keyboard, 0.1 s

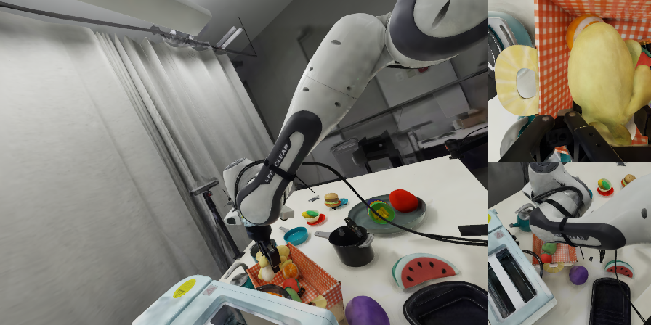R -77 358 586, -11 98 18, 29 20 -94, 51. Camera 469, -3 6 100, 90 44 0

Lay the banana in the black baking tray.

> d8 r7 s6 x40
